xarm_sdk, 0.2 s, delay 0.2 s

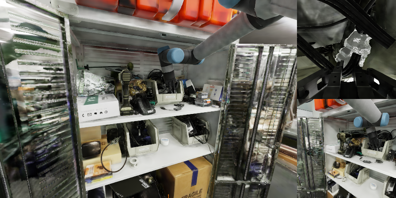R 839 -85 411, 5 -35 -93, -15 -93 34, 14. Camera 183 437 527, 87 -45 -20, -45 -89 2
arm.set_servo_cartesian([838.7, -84.9, 411.2, 159.8, -5.6, -7.0])
arm.set_gripper_position(136)

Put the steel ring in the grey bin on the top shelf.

arm.set_servo_cartesian([840.1, -82.2, 387.1, 162.1, 2.7, -7.5])
arm.set_gripper_position(0)
